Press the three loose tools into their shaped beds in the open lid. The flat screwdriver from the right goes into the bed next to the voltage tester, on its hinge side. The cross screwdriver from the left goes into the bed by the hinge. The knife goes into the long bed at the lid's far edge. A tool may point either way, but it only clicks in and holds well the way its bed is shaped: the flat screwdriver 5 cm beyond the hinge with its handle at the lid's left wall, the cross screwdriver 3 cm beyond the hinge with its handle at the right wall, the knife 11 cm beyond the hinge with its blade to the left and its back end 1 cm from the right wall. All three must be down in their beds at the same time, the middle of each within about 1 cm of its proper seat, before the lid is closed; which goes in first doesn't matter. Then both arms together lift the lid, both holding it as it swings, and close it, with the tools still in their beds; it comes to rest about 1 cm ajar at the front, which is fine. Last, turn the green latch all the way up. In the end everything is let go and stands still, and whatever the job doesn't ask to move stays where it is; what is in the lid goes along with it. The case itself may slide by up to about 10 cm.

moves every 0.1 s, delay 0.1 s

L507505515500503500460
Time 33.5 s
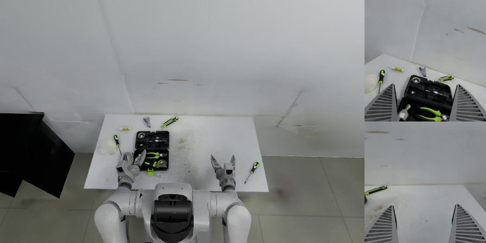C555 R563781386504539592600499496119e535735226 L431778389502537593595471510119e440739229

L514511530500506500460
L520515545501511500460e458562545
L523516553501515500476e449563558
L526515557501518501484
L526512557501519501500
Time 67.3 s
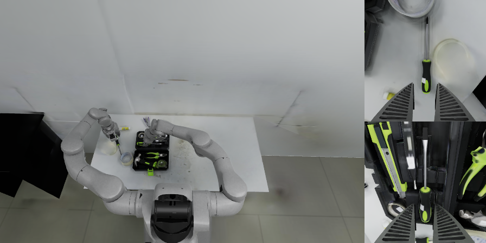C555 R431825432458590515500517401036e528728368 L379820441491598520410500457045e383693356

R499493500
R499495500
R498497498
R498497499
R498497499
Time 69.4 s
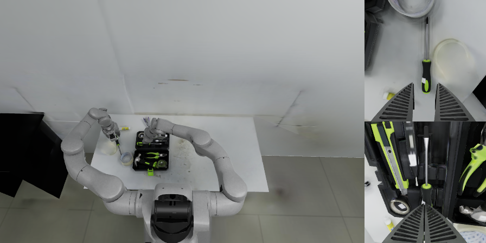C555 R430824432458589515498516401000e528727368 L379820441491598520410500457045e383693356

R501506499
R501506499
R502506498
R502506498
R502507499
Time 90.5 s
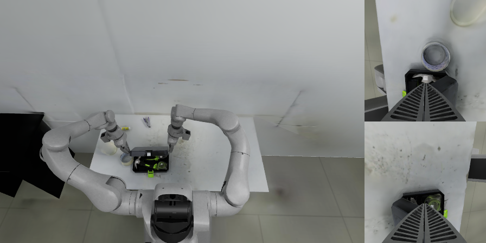C555 R481804400481596479500479402000e559695377 L414803399520597486498515599000e383664346

R494505478495500502500 L505508483
R493506480496500502500 L505509485498501499500
R494508481496500502500 L505510485e500502501
R494508481496500502500 L504511484498501499500
R494509484496500502500 L505511486497501499500
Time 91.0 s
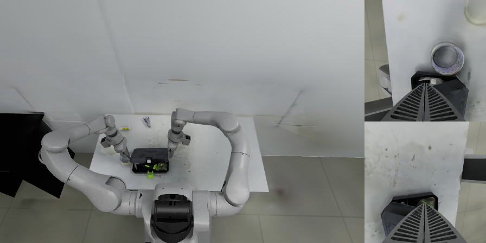C555 R481809392481595474500474404000e560699377 L414808391520596482499518598000e382666346

R494511486496500501500 L506513488497500499500
R493512486496500501500 L505515489
R493512486496500502500 L505514490498500499500
R493506490497500502500 L504508493
R493505493498500502500 L504508494
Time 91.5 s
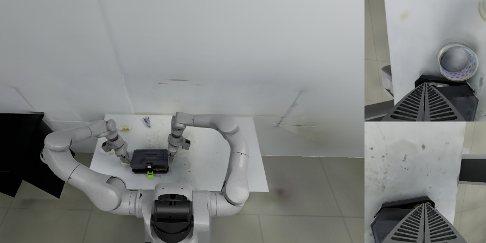C555 R481815387481593470500469405000e560703377 L414814387520596479498521598000e382669348

R493506495498500502500 L505509496498501499500e498510503
R493507495 L505509496
R493503496 L503507494
R493502497498500502500 L503505495
R494502497 L503504498
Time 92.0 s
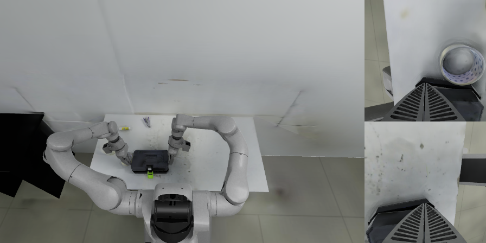C555 R481819386480593468500467405000e560706377 L415818386520595477499523597000e382672349

R494503497 L503505498499500499500
R494503497e496499501 L504505498
R494503497499499501500e495499501 L504505497
R493500498 L504504498
R493498498 L504502499
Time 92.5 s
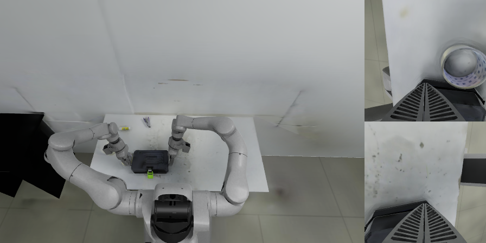C555 R481822385481592467500466406000e559707377 L414820385520595477499524597000e382674350

R494497498 L505500499
R494497498 L505499499
R494497498 L505499499
R493496497 L505499499
R493496497 L505499499
R494496498 L505499499
R494496498 L505499499
R494496498 L505499499
R493496497 L505499499
R493496497 L505499499
R494496498 L505499499
R508490490499499502540 L490488499499501504540
R521483481499499502540 L474478499499501509540
